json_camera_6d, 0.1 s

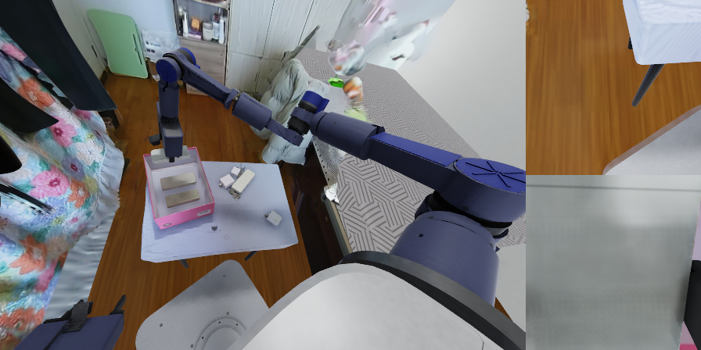R -320 -77 617, -37 58 73, -41 -81 43, 53. L -401 319 442, -25 -12 96, 96 5 26, 82. Base. Head -40 62. Camera 746, 25 -54 -80
{"right": {"position": [-0.320, -0.077, 0.617], "rotation": [-0.835, 0.142, -0.532, -0.410, -0.805, 0.429], "gripper": 0.053}, "left": {"position": [-0.401, 0.319, 0.442], "rotation": [0.078, -0.992, -0.099, 0.964, 0.049, 0.262], "gripper": 0.082}, "base": [0.000, 0.000, 0.000], "head": [-0.700, 1.081]}

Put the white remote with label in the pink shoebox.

{"right": {"position": [-0.323, -0.070, 0.627], "rotation": [-0.835, 0.141, -0.531, -0.409, -0.805, 0.429], "gripper": 0.042}, "left": {"position": [-0.400, 0.319, 0.443], "rotation": [0.079, -0.992, -0.100, 0.964, 0.050, 0.262], "gripper": 0.082}, "base": [0.000, 0.000, 0.000], "head": [-0.699, 1.080]}
